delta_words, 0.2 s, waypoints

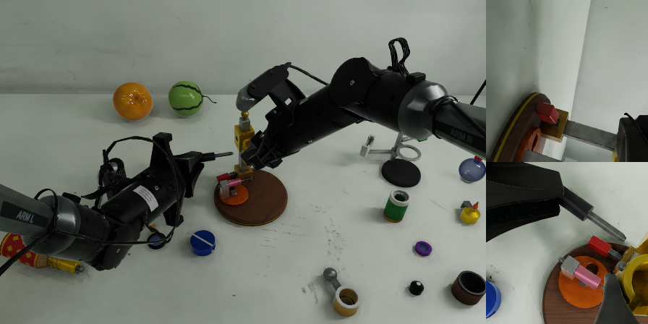R 24 420 488, -54 75 37, 56 0 83, 30. L -74 439 483, 42 24 87, -6 -95 29, 12. Camera 527, 1 67 74, 100 -1 0

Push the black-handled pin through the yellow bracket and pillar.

R right 0 tipaway 0 close 30 L left 1 up 17 away 6 tipaway 3 tipright 1 close 12
